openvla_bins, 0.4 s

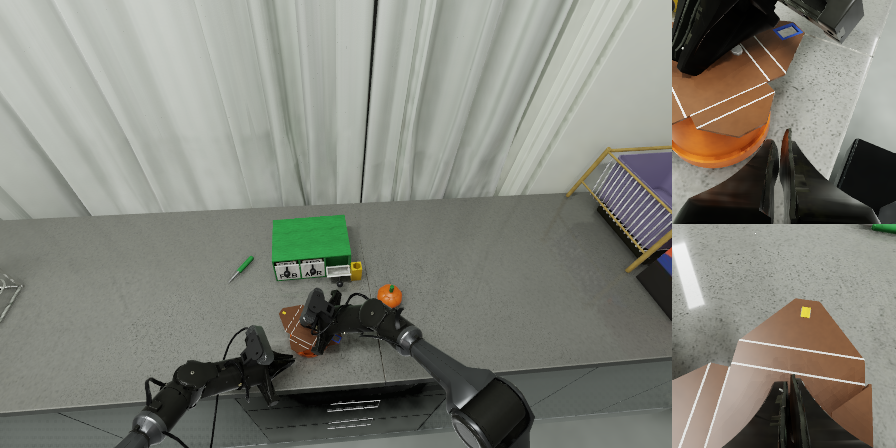R -73 238 808, -75 25 61, 28 -72 63, 0. L -104 307 751, 75 6 66, 47 66 -59, 0. Camera 854, 0 -66 -75

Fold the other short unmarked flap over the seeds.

129 131 131 129 127 130 0 129 131 140 128 127 128 0
